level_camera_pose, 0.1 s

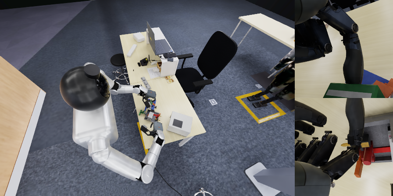R 34 1010 334, -34 94 2, 6 0 100, 38, tips 22 90 51, 6 152 133, -22 87 78, -43 102 82, -63 120 75. L 40 969 604, 1 100 -8, -100 0 -9, 18, tips 20 -60 63, 14 -129 133, -18 -101 59, -38 -117 63, -56 -130 67. Camera 1081, 0 83 56, 100 0 0
R509753334466594502506500600038t500500500i500500500m500500500r500500500l500500500 L510742401501600492400500491018t500500500i500500500m500500500r500500500l500500500

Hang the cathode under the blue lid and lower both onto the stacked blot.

R509752334466594502506500600040 L511740396502600492400502494000
